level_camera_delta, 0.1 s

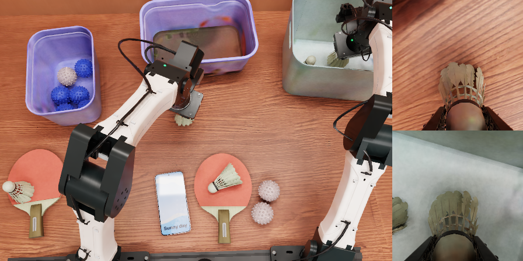R 407 786 527, 9 94 33, 98 -14 14, 25. L -34 819 372, 8 98 20, 92 1 -40, 26. Camera 893, 0 94 35, 100 0 0

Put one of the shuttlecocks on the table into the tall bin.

R505522495496499502495 L506508497499503499495
